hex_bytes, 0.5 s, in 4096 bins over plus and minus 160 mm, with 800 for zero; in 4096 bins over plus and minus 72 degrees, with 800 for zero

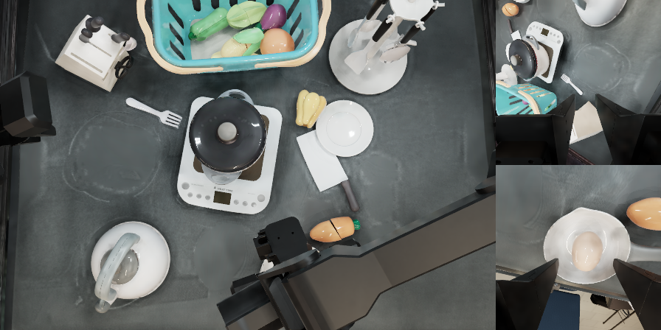R 75 652 -101, 4 99 -15, 94 1 33, 68. L -268 522 106, 42 91 5, -88 42 -22, 25. Camera 706, 0 99 12, 100 0 0

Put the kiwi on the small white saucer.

7D27FD6D57FC80180138B800800800800800800B54
